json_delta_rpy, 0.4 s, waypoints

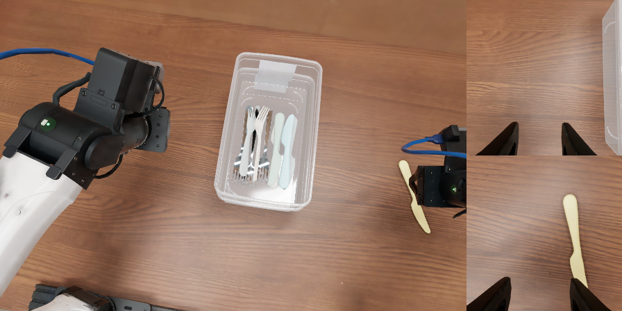R 341 -331 152, 31 4 -95, 15 -99 1, 43. L 347 181 226, 49 1 -87, 1 -100 0, 32. Camera 141 3 754, 30 5 -95, 17 -99 0

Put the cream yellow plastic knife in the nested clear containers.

{"right": {"position": {"x": -15.8, "y": -69.3, "z": -24.3}, "rotation": {"roll": 1.5, "pitch": -2.7, "yaw": 10.3}}, "left": {"position": {"x": -0.2, "y": 0.0, "z": 0.3}, "grip": 0.34}}
